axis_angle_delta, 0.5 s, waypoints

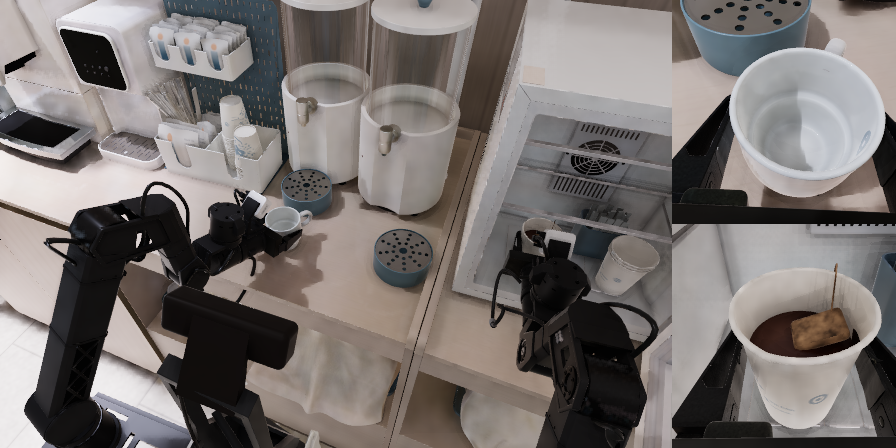R 532 -309 125, 100 5 -7, 5 -100 -1, 62. L 471 180 55, 91 -29 -30, -31 -95 -1, 74. Camera -83 -147 722, 64 24 -73, 35 -94 -1

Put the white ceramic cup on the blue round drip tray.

right position: 1.3 0.0 -1.5; rotation: -0.58 0.22 -0.78 0.1; gripper: 5.9
left position: -0.1 0.0 3.8; rotation: 0.30 0.95 0.04 0.3; gripper: 7.0
